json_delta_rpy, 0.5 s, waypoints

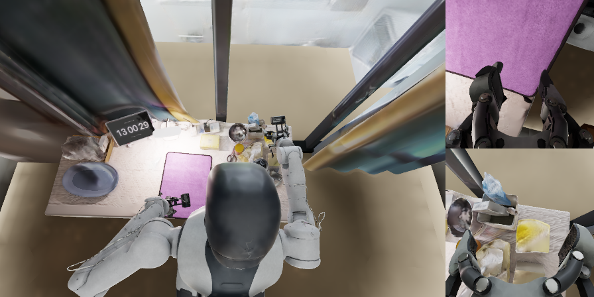R 564 -250 240, 81 12 -57, 15 -99 0, 121. L 152 281 96, 16 -15 -98, -97 -22 -12, 46. Camera 44 36 1320, 34 -1 -94, 2 -100 2

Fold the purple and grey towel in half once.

{"left": {"position": {"x": -56.6, "y": -22.6, "z": -53.8}, "rotation": {"roll": 8.1, "pitch": 8.4, "yaw": -14.8}, "grip": 0.37}}
